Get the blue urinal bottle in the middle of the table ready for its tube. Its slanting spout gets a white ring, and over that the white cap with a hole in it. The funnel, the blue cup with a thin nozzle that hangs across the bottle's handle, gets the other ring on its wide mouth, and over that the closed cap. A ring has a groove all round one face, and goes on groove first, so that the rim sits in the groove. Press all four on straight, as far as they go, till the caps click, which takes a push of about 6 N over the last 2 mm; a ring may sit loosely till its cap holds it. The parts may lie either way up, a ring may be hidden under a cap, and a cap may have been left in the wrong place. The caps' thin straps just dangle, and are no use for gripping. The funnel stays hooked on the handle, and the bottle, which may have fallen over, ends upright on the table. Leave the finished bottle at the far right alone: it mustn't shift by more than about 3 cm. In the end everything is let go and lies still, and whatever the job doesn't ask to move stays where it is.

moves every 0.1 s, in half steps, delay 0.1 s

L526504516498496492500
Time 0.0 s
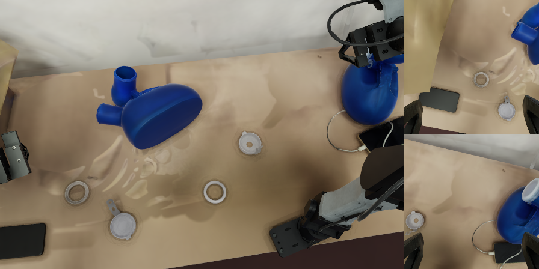C565 R587629359483587546593499537098 L417627295483587547594500535098

L550510533495490485500
L570512545493486477500
L571520547490480471500
L566524542488474468500
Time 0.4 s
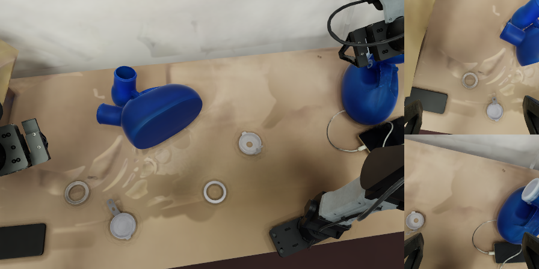C565 R587629359483587546593499537098 L425629301488589545593495536098

L555522533489474470500
L552532536489474465494
L549540540487474462494
L539532532489478470500
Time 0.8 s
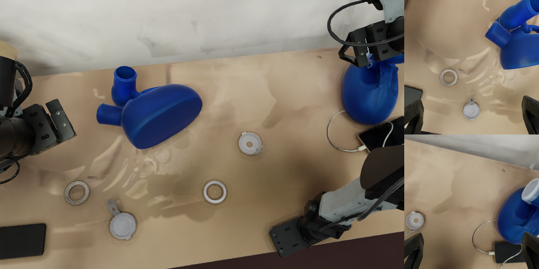C565 R587629359483587546593499537098 L433634308496592539587484547095

L535538543490478467500
L533544546491476464500
L525532536494482470500
L518544540492480466495
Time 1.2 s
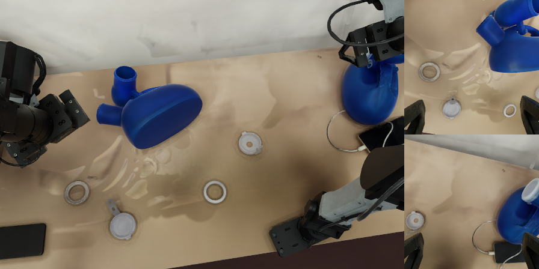C565 R587629359483587546593499537098 L438641315506594533579475556093

L511552544491478464494
L507548535491480469500
L506560538488482468500
L505564540488480463500
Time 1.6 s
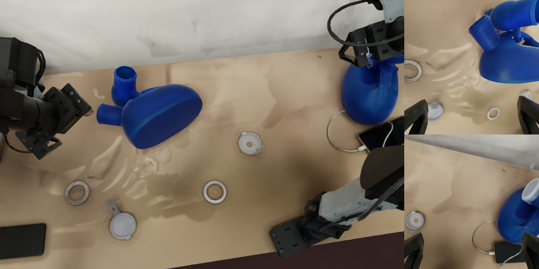C565 R587629359483587546593499537098 L439648321517594531569466564088

L504554534489482470500
L501562538487482466495
L503566541488482463495
L501556533490484467500
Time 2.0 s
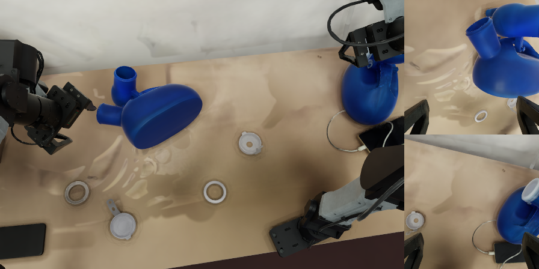C565 R587629359483587546593499537098 L438657327527592529558460571084

L500564536487482466500
L502564539487480462500
L504554534490484467500
L504558534487482466495
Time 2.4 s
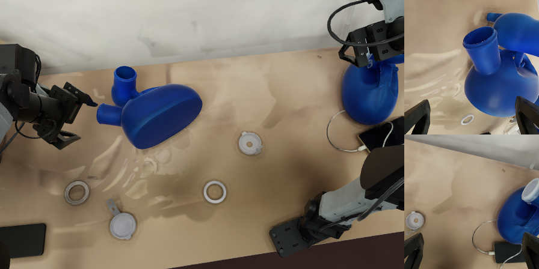C565 R587629359483587546593499537098 L437666334538588528544456578083

L509552531487484466495
L509548531487484466500
L506536521489488474500
L508524521493488477500
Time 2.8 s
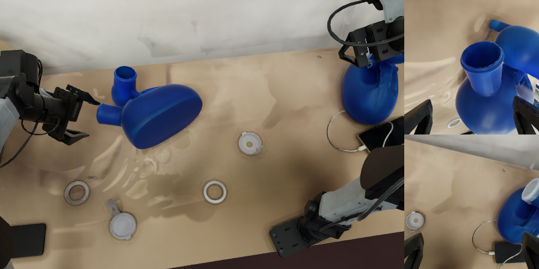C565 R587629359483587546593499537098 L437675339547584528532454583079

L512516519494490479500
L512516519494490479500
L508520516493490481500
L505518513492492484500
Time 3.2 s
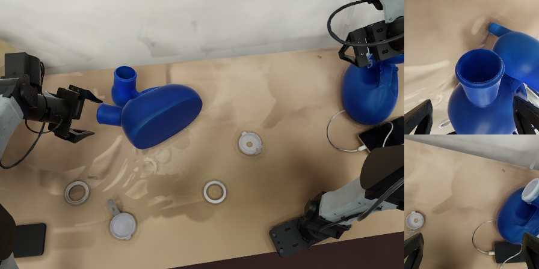C565 R587629359483587546593499537098 L438679342552580529525453585079

L505514513494492483500
L506514512492492484500
L505514511492492484500
L505510509494494488500
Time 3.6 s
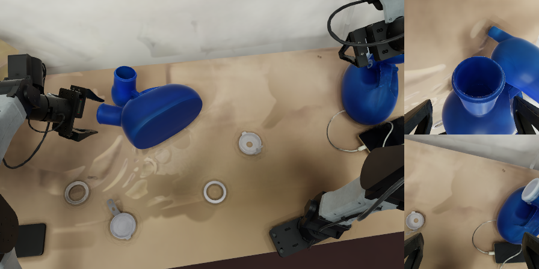C565 R587629359483587546593499537098 L439681344555578529520454586079

L503506505495496489500
L503502501495496491500
L502500499496498493500
L502502499495498494500
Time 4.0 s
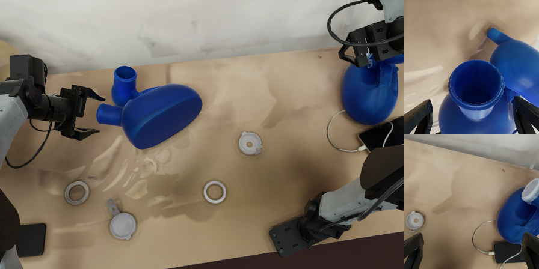C565 R587629359483587546593499537098 L439682345556577530518454587079

L501502497495498494500
L501502497495498494500
L501504493495498496500
L502502495
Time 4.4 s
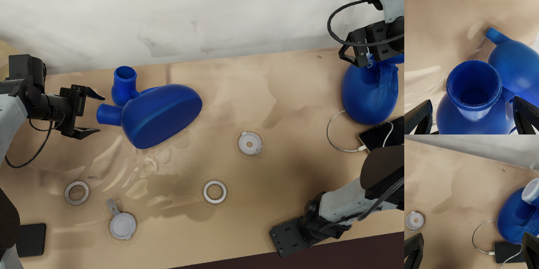C565 R587629359483587546593499537098 L439682345558576530516454587079

L503502496
L502502495
L501502497
L501502497
L501502497
L505510506494504501500
L511516512488508504500
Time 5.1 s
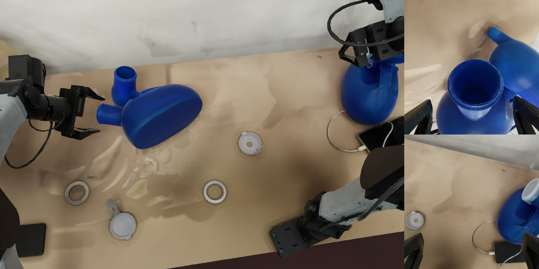C565 R587629359483587546593499537098 L439682345558576529515455588079

L516520519488508504500
L518524513489508505500
L521522501491508505500
L519518502496506505500
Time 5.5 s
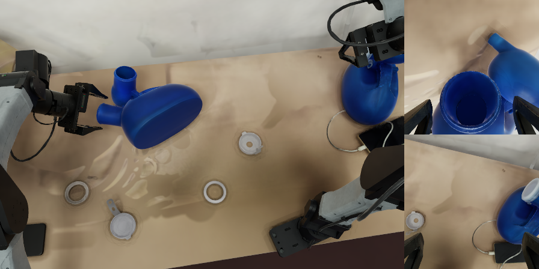C565 R587629359483587546593499537098 L440685348559577524516460590079

L513516503498504505500
L509514504501504506500
L507512505501504506500
L507512505501502506500
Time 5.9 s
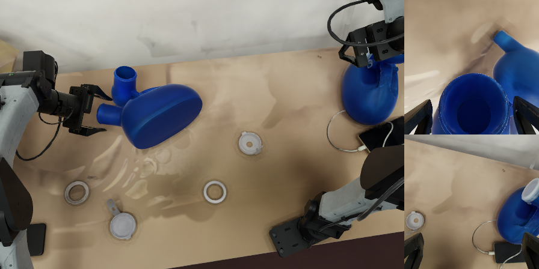C565 R587629359483587546593499537098 L442687348559578521518462591079

L505508506503502505500
L504506507503502505500
L504506507503502505500
L501506506503502505500
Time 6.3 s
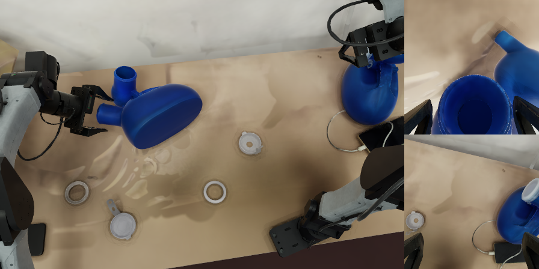C565 R587629359483587546593499537098 L443688348559578521518462591079

L501506506503502505460
L501504506503502505460
L501502506502502504460
L500502504501500502460
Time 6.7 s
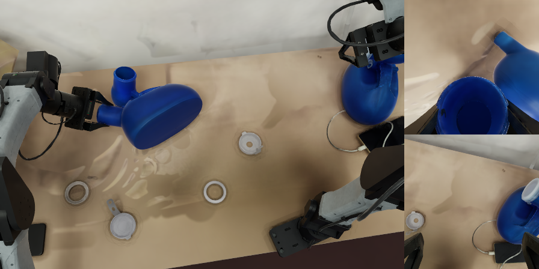C565 R587629359483587546593499537098 L443688348559578521519462591052

L499502503501500502460
L498502501501500502460
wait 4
L500492500
L500482500
L500454500503500501490
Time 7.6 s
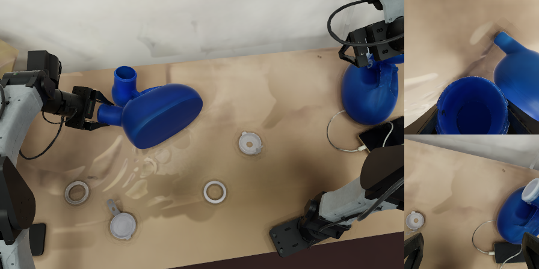C565 R587629359483587546593499537098 L443688349558579521519462590052

L499426503505500502490
L501420506519502506490
L509416509533506508490
L518418509543510510490
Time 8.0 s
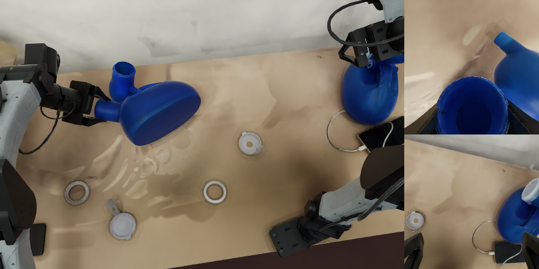C565 R587629359483587546593499537098 L442685350553582523521461590052

L520406517554512513490
L520402526562514516490
L516402532565512514490
L513402534570512514490
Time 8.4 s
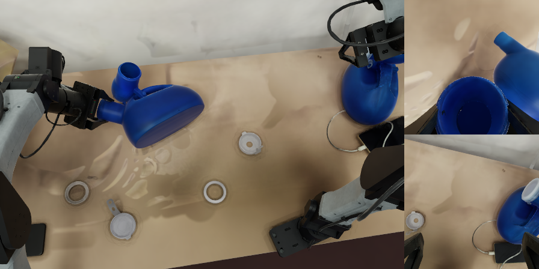C565 R587629359483587546593499537098 L444681349547582532530451582052

L512402537571512516490
L513404538572512517490
L512404541574512518490
L511408539573512521490
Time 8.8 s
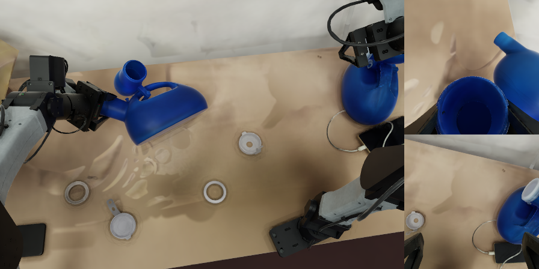C565 R587629359483587546593499537098 L447677350543576548539436567052

L509410536573512521490
L509412536574512523490
L507416532574512523490
L506420530575510524490
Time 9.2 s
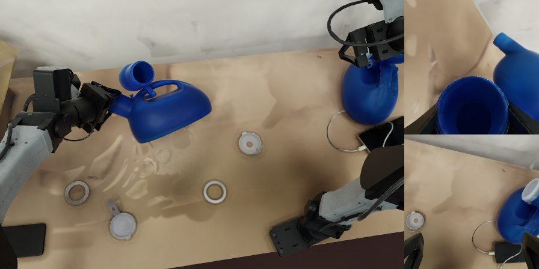C565 R587629359483587546593499537098 L450673351540566564548426546052

L506424529574510525490
L505428527574508525490
L505432522573506528490
L505438518573506528490
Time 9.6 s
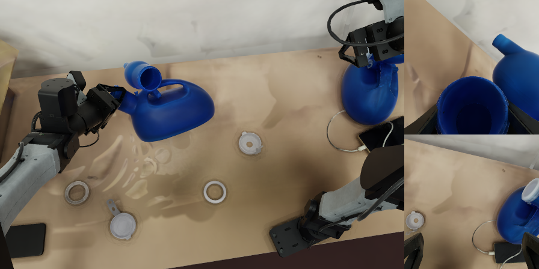C565 R587629359483587546593499537098 L453670353540550577557421522052

L505442513571506529490
L503448510568506528490
L503454510565504527490
L501454511555504519490
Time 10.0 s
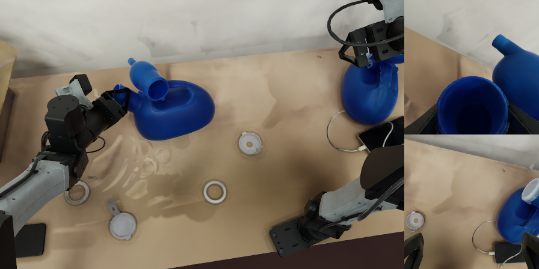C565 R587629359483587546593499537098 L455669353538533586567426499052

L503458510552504518490
L505462504552504518490
L505464502548504516490
L503462501537504510490
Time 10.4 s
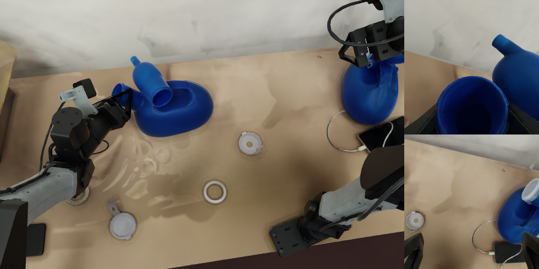C565 R587629359483587546593499537098 L456669354538519590572433484052

L500460500526502507490
L498460501521502505490
L497460499518502504490
L498460501517502503490
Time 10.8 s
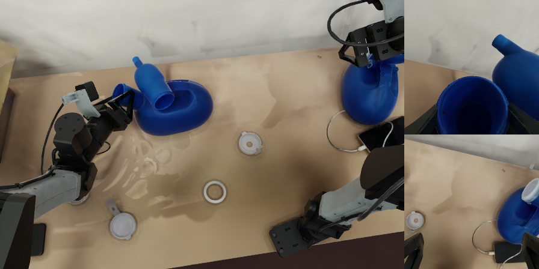C565 R587629359483587546593499537098 L457669354538515591575437479052

L498464501515502499490
L500464500514502497490
L500468500512502496490
L503472501510502497490
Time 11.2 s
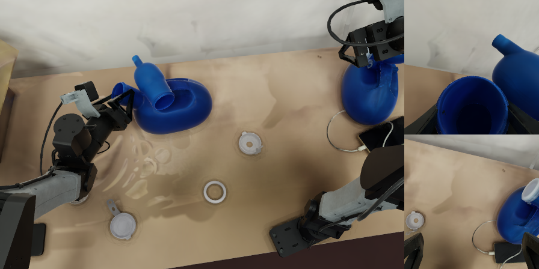C565 R587629359483587546593499537098 L457667354538512592576439476052

L502480499505502497490
L504486498
L502490499
L502490499
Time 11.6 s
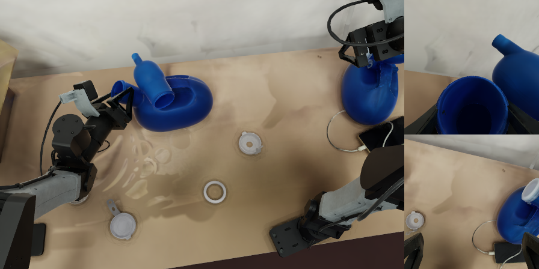C565 R587629359483587546593499537098 L457665354539509592575439474052

L500492500
L500492500
L500492500
L500492500
L498492501
L500494500
